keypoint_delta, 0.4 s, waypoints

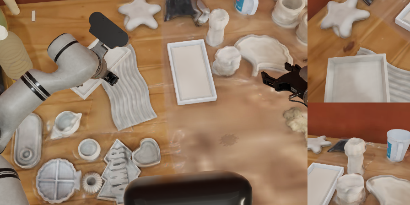R 321 868 493, -33 57 75, 92 1 40, 63. L -124 887 501, 8 91 41, 76 21 -61, 5. Camera 990, 0 91 42, 100 0 0

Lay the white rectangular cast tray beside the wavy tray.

L460532539460499509461501490
